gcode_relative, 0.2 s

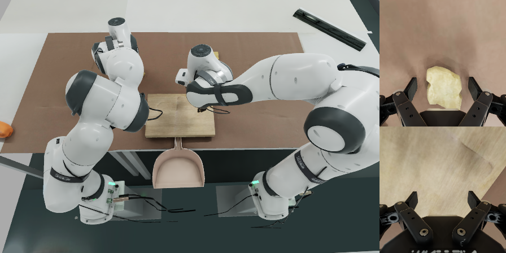R 356 -55 74, -1 2 -100, 89 45 0, 88. L 578 273 9, 1 1 -100, 98 -21 0, 87. Camera -168 -1 920, 43 -3 -90, -2 -100 2

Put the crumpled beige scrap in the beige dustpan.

T1 G91 G1 X36.4 Y-14.2 Z-1.7 A-0.1 B0.1 C-15.1 S87.5
T2 G91 G1 X0.0 Y0.0 Z0.0 A0.0 B0.0 C0.0 S87.6
